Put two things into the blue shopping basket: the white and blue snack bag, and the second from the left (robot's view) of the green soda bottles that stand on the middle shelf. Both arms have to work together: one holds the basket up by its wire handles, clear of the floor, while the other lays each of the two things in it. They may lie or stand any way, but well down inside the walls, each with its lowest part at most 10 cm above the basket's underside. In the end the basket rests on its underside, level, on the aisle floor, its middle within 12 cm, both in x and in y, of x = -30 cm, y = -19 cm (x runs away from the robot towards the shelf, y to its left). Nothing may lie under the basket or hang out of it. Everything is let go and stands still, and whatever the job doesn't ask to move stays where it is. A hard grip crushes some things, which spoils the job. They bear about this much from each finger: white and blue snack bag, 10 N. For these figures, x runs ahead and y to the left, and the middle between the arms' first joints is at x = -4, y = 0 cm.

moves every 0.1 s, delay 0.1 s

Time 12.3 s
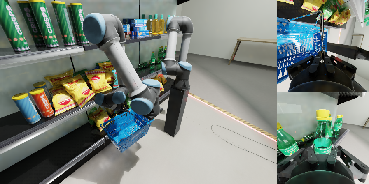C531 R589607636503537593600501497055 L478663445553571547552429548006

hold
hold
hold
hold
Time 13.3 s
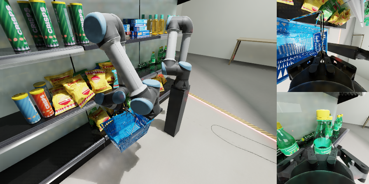C531 R588607635504540591600500496055 L478662445552571547552429548006

R451522441474506498490
R442526427471507498490
R438530417471507499490
R437532411472507500490
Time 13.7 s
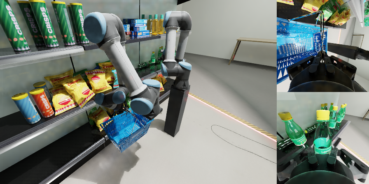C531 R576613622508559580600498491055 L478662445552571547552429548006

R437533408474507502490
R438534406476507503490
R439535406478506504490
R440535405479506505490
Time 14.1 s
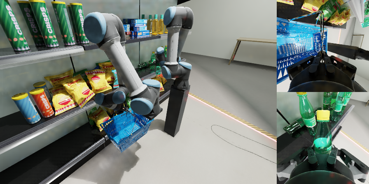C531 R560621600511576564599498486055 L478662445552571547552429548006

R441535406481506505490
R442535406482506506490
R443535406484506507490
R443536406485506507490
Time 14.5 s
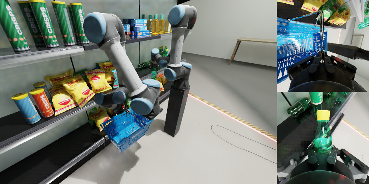C531 R545630577509586551598500482055 L478662445553571547552429548006

R443536406486507508490
R443537405486507508490
R443537405486507509490
R443538404486507509490
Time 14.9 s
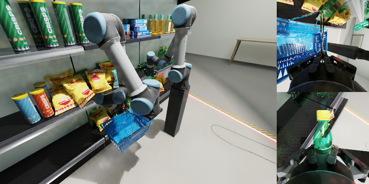C531 R531638555505592540597505476055 L478662445553571547552429548006

R443538404486506509490
R443539404487506509490
R444540404487506509490
R444541404486507509490
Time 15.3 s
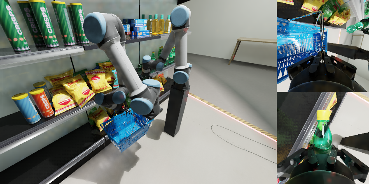C531 R518647533499596529595510470055 L478662445553571547552429548006

R445542405486507509490
R445544405485507509490
R446546405484507509490
R447548406483508509490
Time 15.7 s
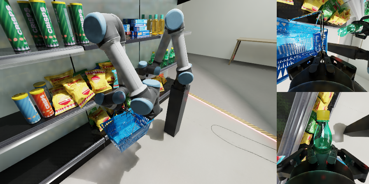C531 R506656513494598519592513464055 L478662445553571547552429548006

R448551406482508508490
R450554407482508508490
R452559409480509508490
R454562410479509508490
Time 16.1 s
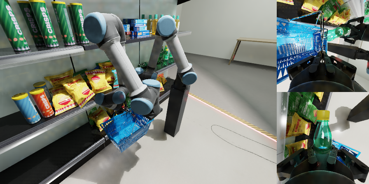C531 R491669488487599504588514455055 L478662445553571547552429548006

R458569413476510507490
R462574416474511507490
R470582423472512506490
R477588430471512505490
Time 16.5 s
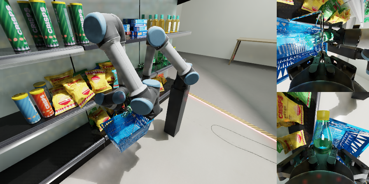C531 R481685468480597486583509445055 L478662445552571547552429548006

R486591444477512502490
R493592456484512499490
R499588469493512495490
R503584477500512493490
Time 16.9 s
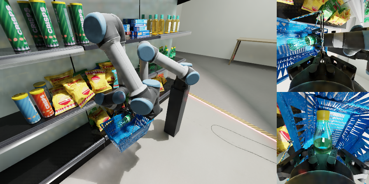C531 R477704456476593471578501437055 L478662445552571547552429548006

R505578484505511492490
R505573488508510492490
R505561491509508492490
R505552494509507493490
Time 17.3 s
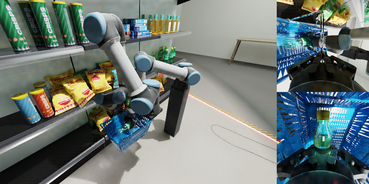C531 R477724452480595477571498429055 L478662445552571547552429548006

R505536496506505495517
R504524497504503497517
R504514498502502498517
R504509499501501499517
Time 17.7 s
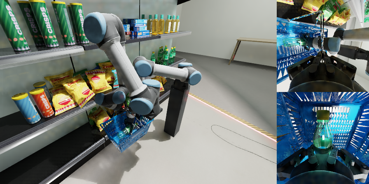C531 R477731451482597482568499427055 L478662445552571547552429548006

R503506499501500499517
R503504499
R503503499
R502502499
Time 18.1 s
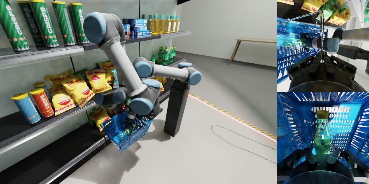C531 R478733451483597483568499426072 L478662445552571547552429548006

hold
hold
hold
hold
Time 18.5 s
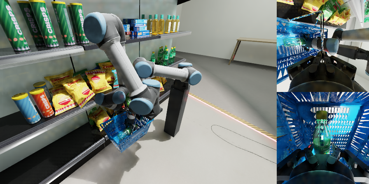C531 R478733451483597483568499426072 L478662445552571547552429548006

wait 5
R501492502
R502485503
R505467508
R508450512499501501500
R511434521497501502500
R514422529495502503500
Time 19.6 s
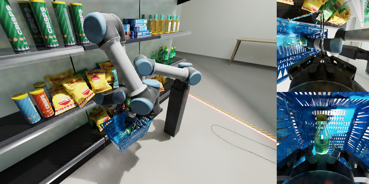C531 R480727452483597483568499426072 L478662445552571547552429548006

R517414540491503505500
R519410549488504506500
R521408556486505508500
R521407560484506509500
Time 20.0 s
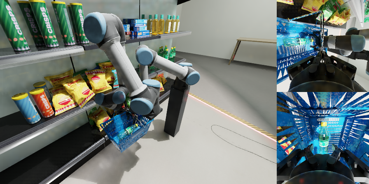C531 R484708460480595477566496425072 L478662445552571547552429548006

R521406562484506509500
R521405563483507510500
R521405564483507510500
R520405564483508511500
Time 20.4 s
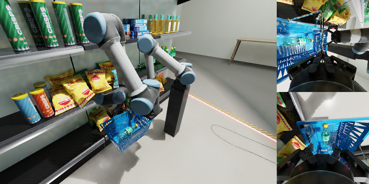C531 R489683477471589464562489423072 L478662445552571547552429548006

R520405564484509512500
R519406564484509512500
R517406564484510513500
R516405564484511513500
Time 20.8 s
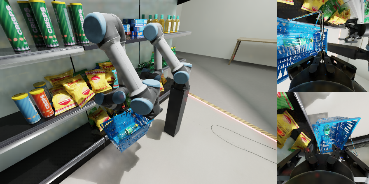C531 R494660492460580454558483420072 L478662445552571547552429548006

R511405564485515515500
R507404564485518517500
R501404565486522520500
R496405565486526522500
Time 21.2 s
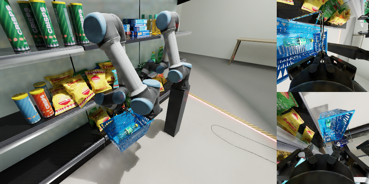C531 R496640506448569451552480417072 L478662445552571547552429548006

R493410563486525522500
R493416561486524521500
R495433551488519517500
R497448541491514513500
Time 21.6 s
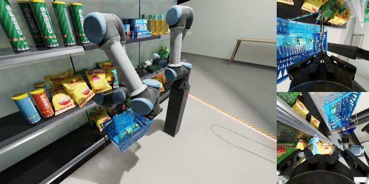C531 R494618521427552456538478410072 L478662445552571547552429548006

R499466527494509509500
R500480516496505505500
R500489509498503503500
R500494505
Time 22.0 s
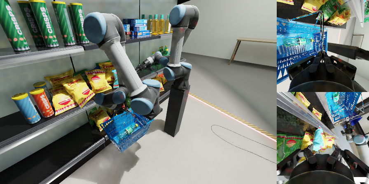C531 R494609529419543460532475409072 L478662445552571547552429548006

R500497503
R500498502
R500499502
hold
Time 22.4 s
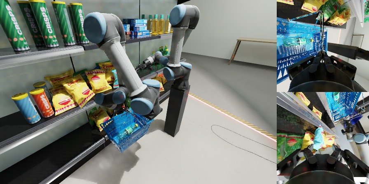C531 R494608529418542461531475408072 L478662445552571547552429548006

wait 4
R496505500
R493510500
R485521500498500501500
R479531500497500502500
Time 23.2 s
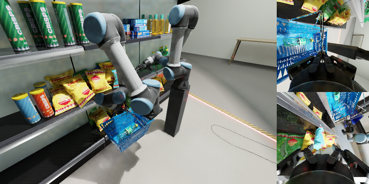C531 R493609530418542461531475408072 L478662445552571547552429548006

R471539499496500502500
R465543497496500503500
R462539492497500502500
R460534488497499502500
